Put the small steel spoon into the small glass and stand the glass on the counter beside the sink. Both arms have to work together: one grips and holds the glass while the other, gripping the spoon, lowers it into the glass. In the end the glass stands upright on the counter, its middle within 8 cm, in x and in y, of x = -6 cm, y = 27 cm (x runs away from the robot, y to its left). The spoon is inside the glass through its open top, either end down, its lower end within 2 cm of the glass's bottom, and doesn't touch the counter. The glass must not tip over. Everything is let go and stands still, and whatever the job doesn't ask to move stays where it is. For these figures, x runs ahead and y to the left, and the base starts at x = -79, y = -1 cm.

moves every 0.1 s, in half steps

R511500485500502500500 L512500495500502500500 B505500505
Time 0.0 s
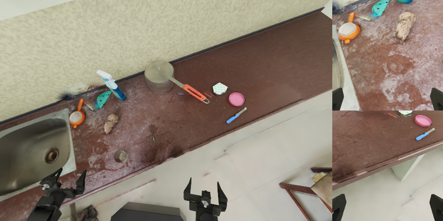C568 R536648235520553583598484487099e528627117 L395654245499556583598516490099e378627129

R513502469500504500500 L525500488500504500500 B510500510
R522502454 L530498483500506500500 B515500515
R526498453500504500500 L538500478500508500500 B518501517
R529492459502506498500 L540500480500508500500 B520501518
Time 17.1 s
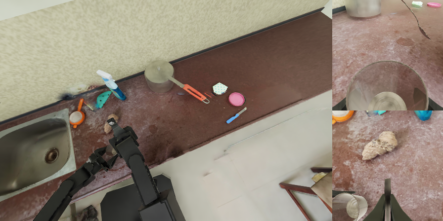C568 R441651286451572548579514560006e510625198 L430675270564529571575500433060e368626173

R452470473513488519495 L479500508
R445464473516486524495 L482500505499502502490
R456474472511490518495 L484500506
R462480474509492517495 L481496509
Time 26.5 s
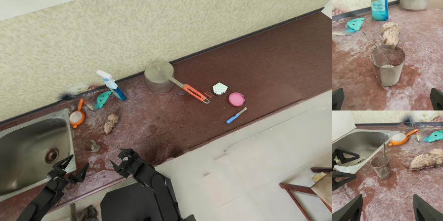C568 R439654260414527544550525583059e526620181 L386674257539529587591501459098e352623148

hold
hold
hold
hold
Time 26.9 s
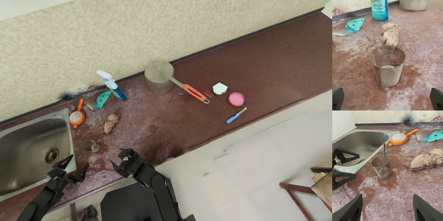C568 R439654260414527544550525583059e526620181 L386674257539529587591501459098e352623148

hold
hold
hold
hold
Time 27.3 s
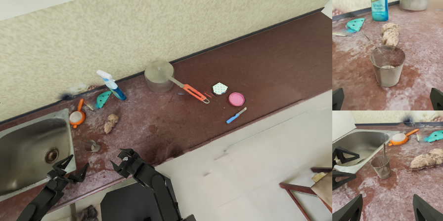C568 R439654260414527544550525583059e526620181 L386674257539529587591501459098e352623148

hold
hold
hold
hold
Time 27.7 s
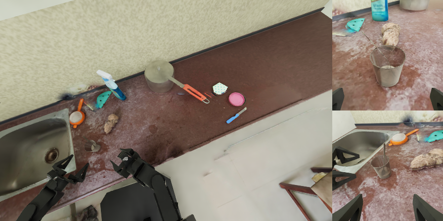C568 R439654260414527544550525583059e526620181 L386674257539529587591501459098e352623148

done
